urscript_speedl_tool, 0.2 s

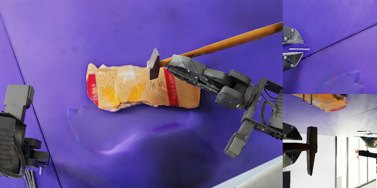R 71 683 294, -90 0 44, 0 -100 0, 21. L -240 822 108, 0 100 0, 100 0 -3, 21. Camera 847, 0 95 32, 100 0 0

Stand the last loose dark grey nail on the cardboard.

speedl(in_tool([0.000, 0.000, 0.000, 0.00, 0.00, 0.00]), a=5) # right
rq_move(255) # right
speedl(in_tool([-0.003, -0.002, 0.009, 0.00, 0.00, 0.00]), a=5) # left
rq_move(206) # left
